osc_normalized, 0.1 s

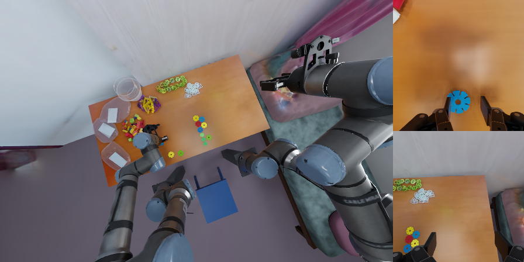R 378 -368 432, 50 0 -87, -3 -100 -1, 88. L 349 219 24, 0 0 -100, 0 -100 0, 48. Camera 249 -14 890, 9 -3 -100, -35 -94 -1

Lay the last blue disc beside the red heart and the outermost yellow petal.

[0.000, 0.000, 0.000, 0.000, 0.000, 0.000, -1.00, 0.002, -0.001, 0.001, 0.000, 0.000, 0.000, -0.10]
